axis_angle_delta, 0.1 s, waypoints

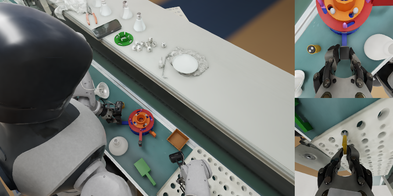R 266 -407 106, 0 1 -100, 88 -47 0, 10. L 269 104 72, 40 -46 -79, -75 -66 0, 26. Camera 64 -334 1065, 38 35 -85, 68 -74 0

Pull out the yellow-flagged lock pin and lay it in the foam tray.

right position: -0.2 -0.1 -2.0; rotation: -0.47 0.79 0.39 0.5; gripper: 0.0
left rotation: 0.39 -0.92 0.05 0.5; gripper: 0.0
